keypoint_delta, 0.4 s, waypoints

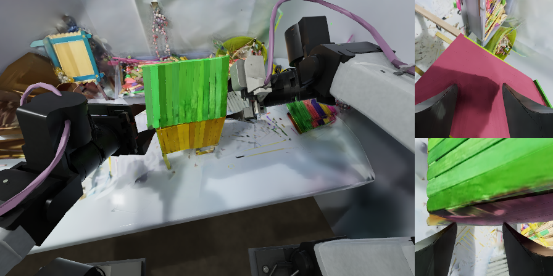R 47 379 274, -92 40 3, -14 -39 91, 54. L -115 386 240, 22 55 80, -9 -81 58, 54. Camera 557, 3 89 45, 100 -3 0

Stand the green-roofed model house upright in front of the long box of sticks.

R485511485495477476489477484 L509509491531504489530494491
